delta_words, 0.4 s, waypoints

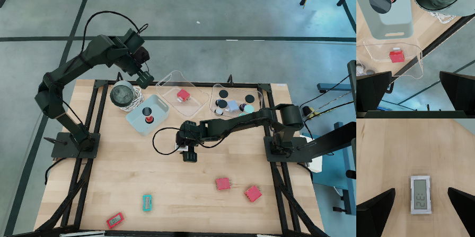R 26 888 265, -50 86 1, 2 0 100, 75. L -146 679 512, 32 91 26, -64 1 77, 73. Camera 935, 1 91 41, 100 -1 0

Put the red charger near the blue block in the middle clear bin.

R right 62 up 3 near 104 tipnear 2 ccw 10 tipright 8 open 1 L tipaway 0 open 1
